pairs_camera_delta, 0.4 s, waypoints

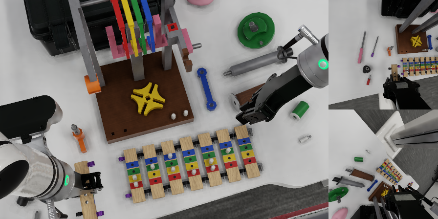R 133 4 710, -52 43 73, -41 63 -66, 18. L -135 136 746, 12 27 96, 97 -26 -5, 23. Camera 822, 0 -34 -94

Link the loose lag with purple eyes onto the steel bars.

R: position x=-9 y=+8 z=+14 rotation rx=-6.8 ry=+3.4 rz=+8.7 grip=-1 | L: position x=+54 y=-19 z=-13 rotation rx=+5.1 ry=+8.2 rz=-5.3 grip=-14
